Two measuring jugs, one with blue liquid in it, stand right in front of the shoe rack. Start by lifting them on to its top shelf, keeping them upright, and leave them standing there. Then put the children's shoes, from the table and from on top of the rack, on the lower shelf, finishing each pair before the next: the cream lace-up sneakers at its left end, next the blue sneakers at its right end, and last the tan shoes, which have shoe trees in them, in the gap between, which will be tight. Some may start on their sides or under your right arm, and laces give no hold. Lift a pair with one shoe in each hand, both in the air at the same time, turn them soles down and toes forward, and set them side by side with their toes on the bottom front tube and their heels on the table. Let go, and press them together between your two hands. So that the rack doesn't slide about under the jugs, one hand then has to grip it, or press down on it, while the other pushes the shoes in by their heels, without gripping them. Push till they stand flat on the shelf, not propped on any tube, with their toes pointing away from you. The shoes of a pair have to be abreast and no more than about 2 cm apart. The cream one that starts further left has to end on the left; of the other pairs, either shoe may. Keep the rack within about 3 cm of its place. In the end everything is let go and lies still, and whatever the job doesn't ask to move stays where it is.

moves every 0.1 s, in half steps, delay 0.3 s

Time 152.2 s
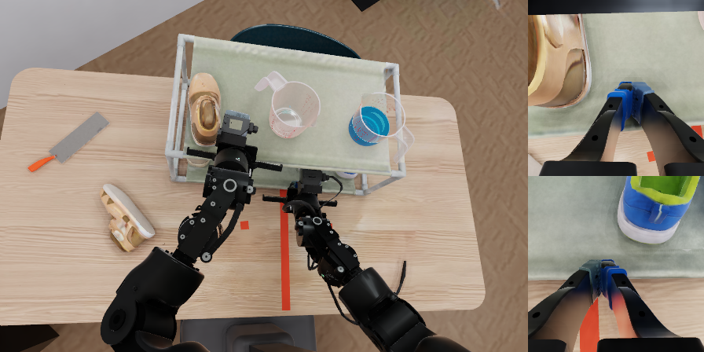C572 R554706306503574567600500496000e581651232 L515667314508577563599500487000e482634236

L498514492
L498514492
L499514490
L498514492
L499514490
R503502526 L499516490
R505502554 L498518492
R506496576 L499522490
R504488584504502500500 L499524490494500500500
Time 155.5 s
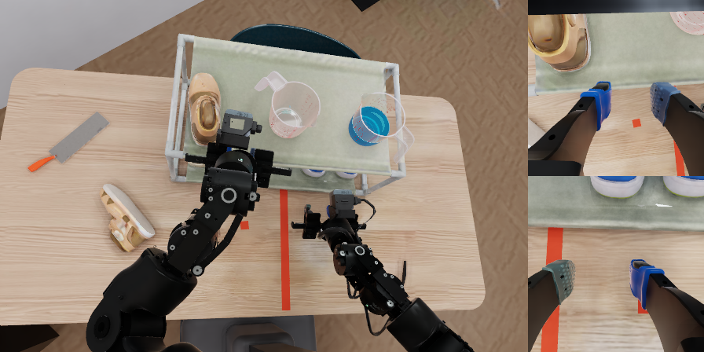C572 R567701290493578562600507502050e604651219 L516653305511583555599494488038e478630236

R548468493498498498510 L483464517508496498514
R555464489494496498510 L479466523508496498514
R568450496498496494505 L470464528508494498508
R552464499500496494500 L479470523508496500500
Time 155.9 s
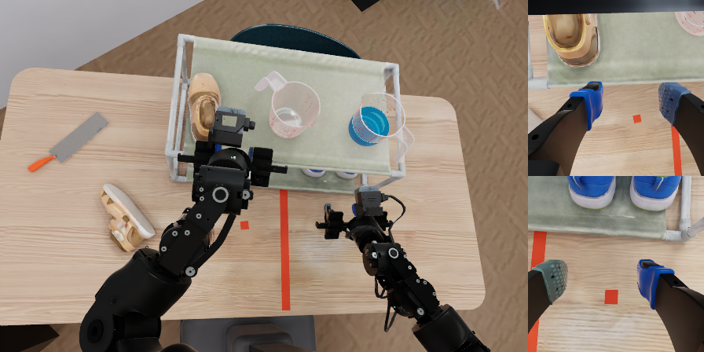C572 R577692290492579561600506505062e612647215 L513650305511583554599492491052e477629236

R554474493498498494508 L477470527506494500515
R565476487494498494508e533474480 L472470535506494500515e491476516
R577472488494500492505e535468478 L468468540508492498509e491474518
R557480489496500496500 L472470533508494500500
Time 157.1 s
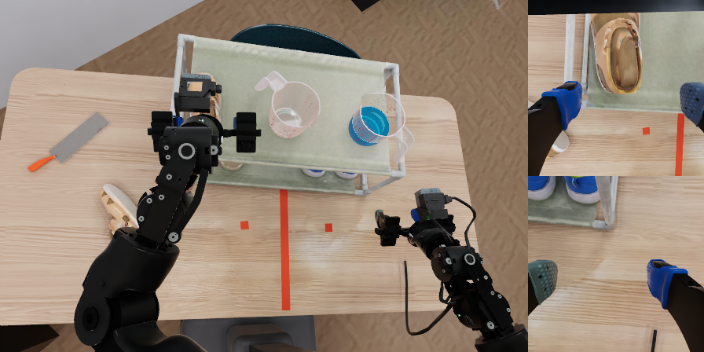C572 R603681285495583556600502506077e628635208 L501646315508584553599490502085e477623241

R520504493 L489476519508496500500
R520502493 L493480518508498500500
R516502495 L497480516508500500500
R508502496 L499480512508500500500
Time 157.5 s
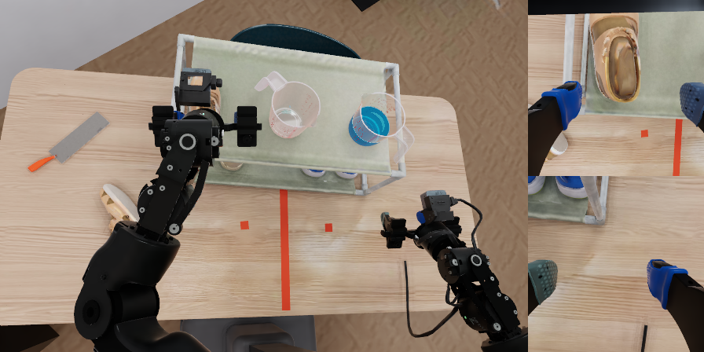C572 R606681284496583555600501506077e629633207 L501646317508585553599489503085e477622243

R504502498 L501480510508500500500
L501480510508500500500
L501480510508500500500
L501480510508500500500
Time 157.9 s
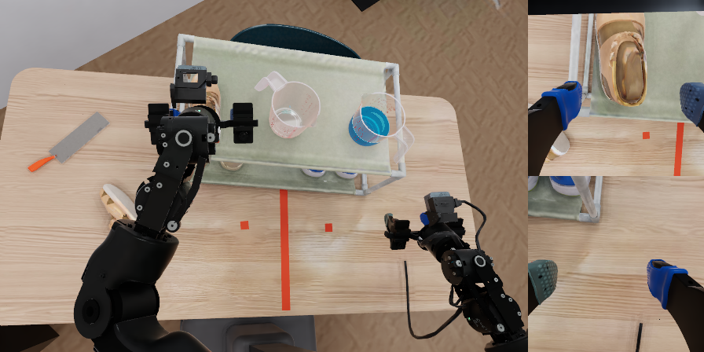C572 R608681284497584555600500506077e629632206 L500646318507585553599489504085e477622243

L502486508
L500492504
L500494502
hold
hold
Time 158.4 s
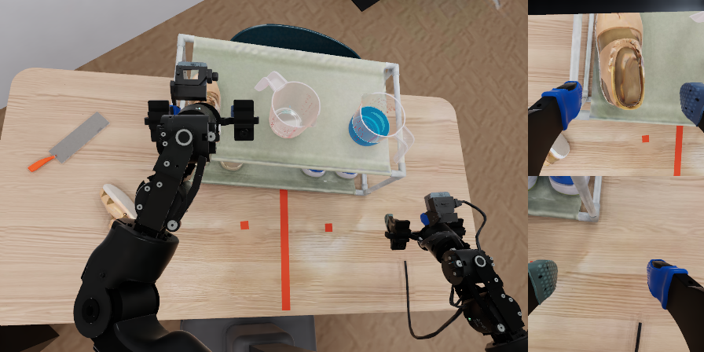C572 R609681284497584555600500506077e630632206 L500644319507583555599489504085e477621243

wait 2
L502528506494500500500
L505554512488498499500
L507576514488498499500
L511580515490500499500
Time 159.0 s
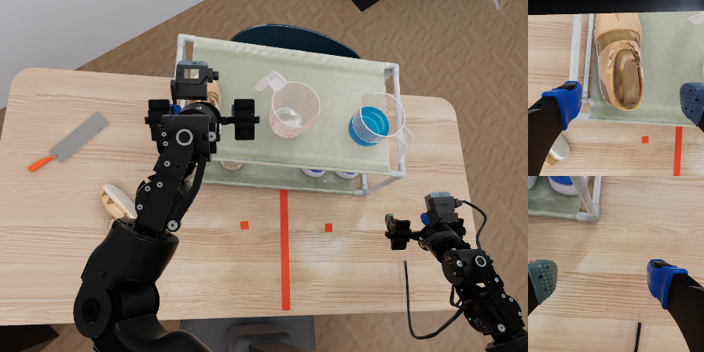C572 R609681284497584555600500506077e630632206 L500644320507583555599489504085e478622244

L508566506492500500500
L506552502494500500500
L504542502
L502530500496500500460
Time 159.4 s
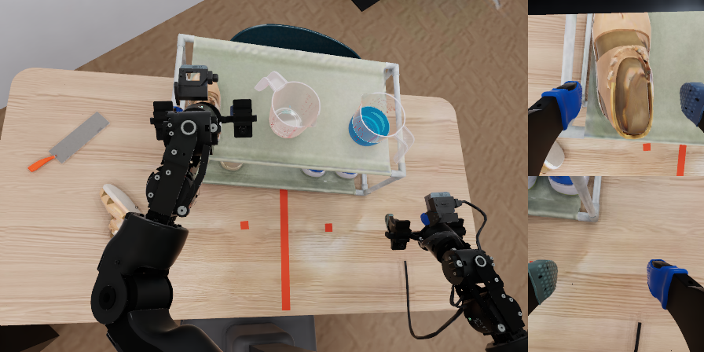C572 R609681284497584555600500506077e630632206 L500655323506586551599489506085e481624246

L504520496496500500460
L502508496498502500460
L504506496498502500460
L504508496498502500460
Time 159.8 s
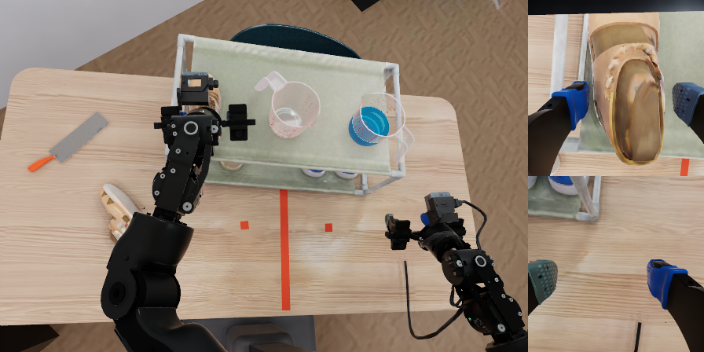C572 R609681284497584555600500506077e630632206 L501661324505586550599490507053e483626246

L504508496498502500460
L504506496498502500460
L506488492
L509474490
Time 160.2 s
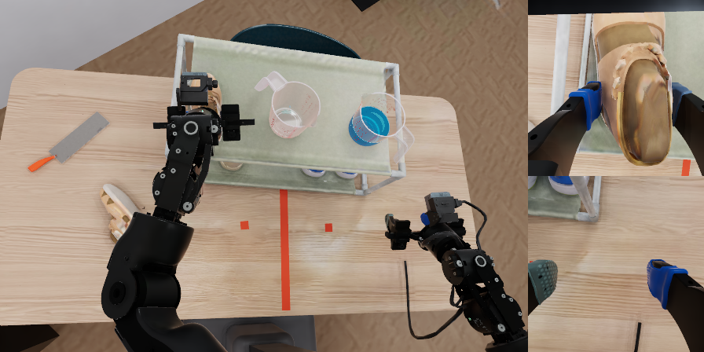C572 R609681284497584555600500506077e630632206 L500661324505586550599490507050e483626246

L504466492
L500468494
L496468494506496500490
L498472494506496500490
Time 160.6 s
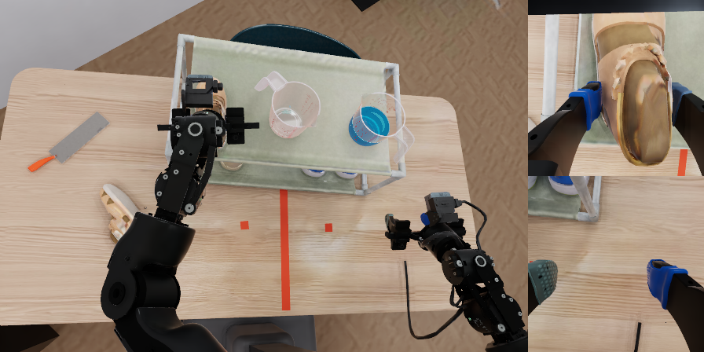C572 R609681284497584555600500506077e630632206 L503661322507588547599489505050e483626246

L496478494
L494478496
L496478496
L496478496
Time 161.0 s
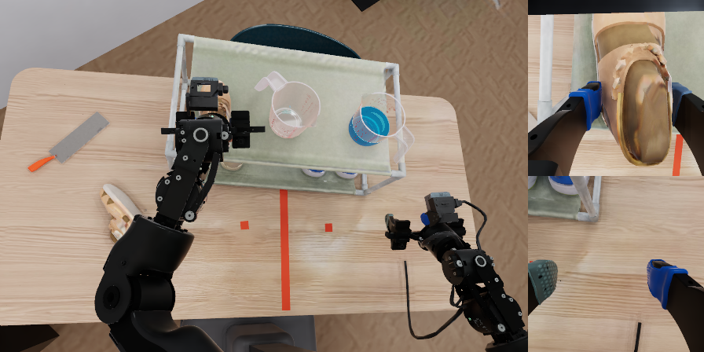C572 R609681284497584555600500506077e630632206 L505658319507588547599489505050e481625245

L494480498
L492484504
L492486506
L492488508
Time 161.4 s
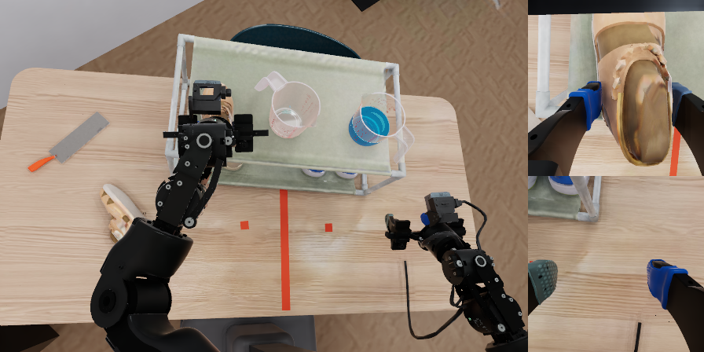C572 R609681284497584555600500506077e630632206 L506656317507588547599489505050e480625244

L492488508
L492488508
L492488506
L496490504
L498492504
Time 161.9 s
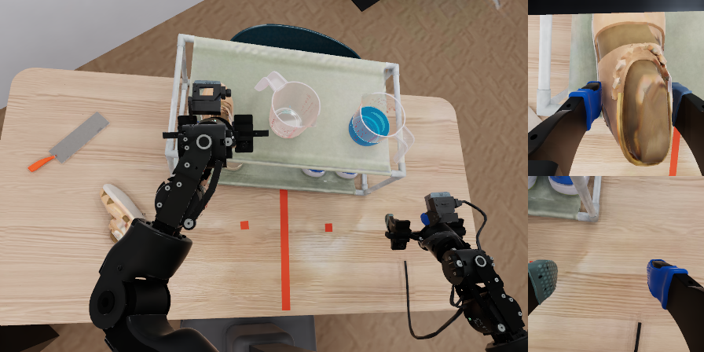C572 R609681284497584555600500506077e630632206 L505655317507588547599489505050e480625244

L500496502
hold
hold
hold
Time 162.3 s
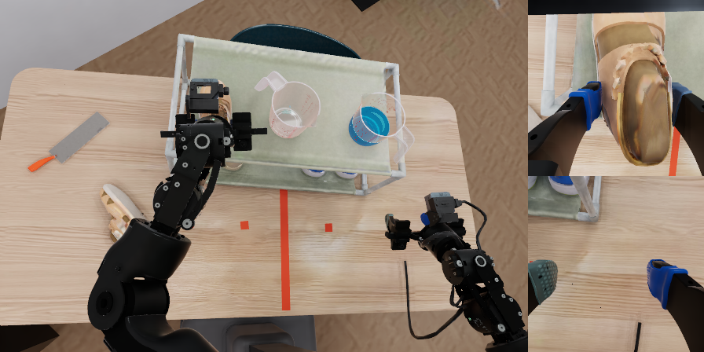C572 R609681284497584555600500506077e630632206 L505654317507587549599489506050e479625243

L517502479504506500490
L536502456506512500490
L547510436504516498490
L544518430502516498490
L540518434502514498490
L540518434500514498490
